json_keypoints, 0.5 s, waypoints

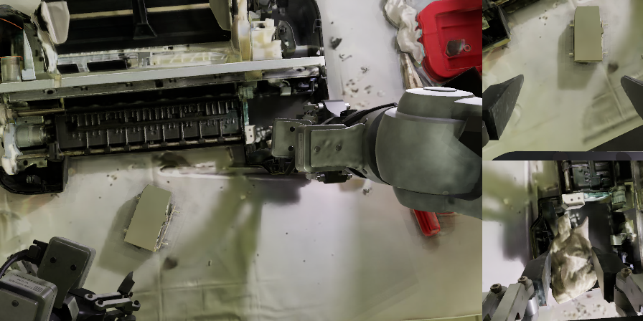R 431 -90 71, 18 27 -95, 98 5 20, 40. L 280 151 117, 39 -14 -91, -35 -94 -1, 87. Camera 298 0 869, 13 -2 -99, 0 -100 2
{"right": {"points": [410.1, -122.9, 184.9, 401.6, -91.6, 65.5, 460.6, -88.6, 77.3]}, "left": {"points": [233.0, 167.3, 225.8, 261.7, 100.3, 116.4, 298.7, 200.9, 117.0]}}

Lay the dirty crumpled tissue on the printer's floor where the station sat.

{"right": {"points": [441.5, -110.3, 159.6, 456.2, -76.9, 44.8, 475.5, -75.0, 49.6]}, "left": {"points": [233.0, 167.7, 225.7, 261.5, 100.6, 116.2, 298.3, 202.0, 116.8]}}
